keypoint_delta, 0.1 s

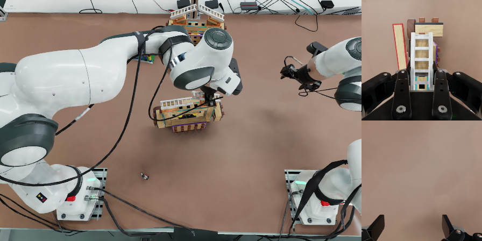R 473 842 463, -4 97 25, 85 17 -50, 88. L 98 777 360, 3 100 1, 12 1 -99, 32. Camera 1044, -1 95 33, 100 1 0

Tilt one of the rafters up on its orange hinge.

L500500500496500527503500473
